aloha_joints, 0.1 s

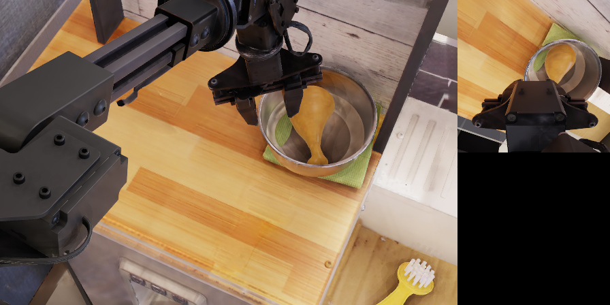R joints -4 15 12 -9 57 -36, 344 -47 86, 8 -13 -99, 57 -81 15, 27. Camera 21 -158 607, 44 21 -88, 43 -90 0
[-0.068, 0.262, 0.210, -0.155, 1.003, -0.621, 0.53]

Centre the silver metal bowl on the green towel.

[-0.052, 0.195, 0.178, -0.150, 1.097, -0.627, 0.54]
